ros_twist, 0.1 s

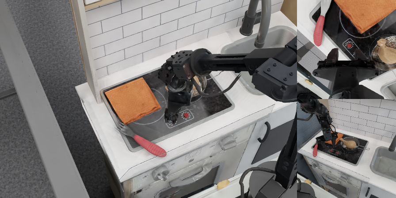R 255 86 59, -2 0 -100, 80 -60 -1, 39. Camera -158 331 766, 53 -24 -81, -41 -91 0

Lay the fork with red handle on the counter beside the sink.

twist: {linear: {x: -0.051, y: 0.094, z: -0.015}, angular: {x: -0.02, y: 0.01, z: -0.54}}
gripper: {position: 0.038}
